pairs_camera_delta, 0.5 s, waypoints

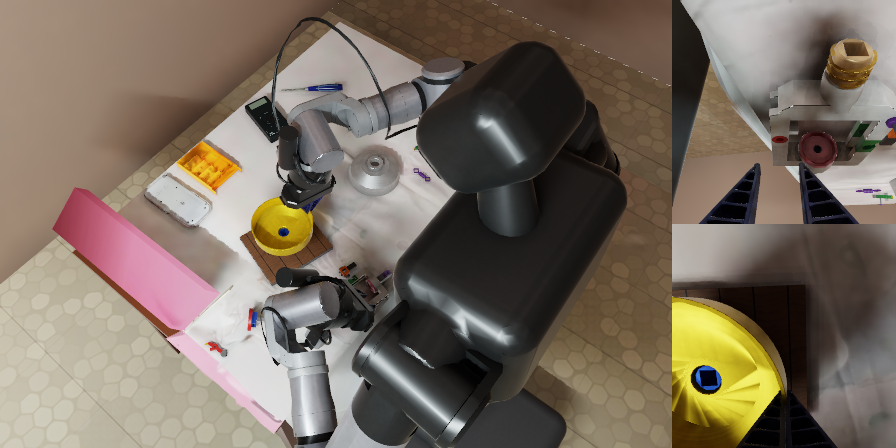R -65 -33 1243, -14 41 90, 83 -45 33, 3. L 69 169 1176, 44 12 89, -62 -67 40, 29. Camera 1153, -1 -50 -86

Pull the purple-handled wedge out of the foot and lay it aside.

R: position x=+0 y=+2 z=+3 rotation rx=+0.0 ry=+0.1 rz=-0.1 grip=+13 | L: position x=+0 y=+0 z=+0 rotation rx=+0.0 ry=+0.0 rz=-0.1 grip=+1
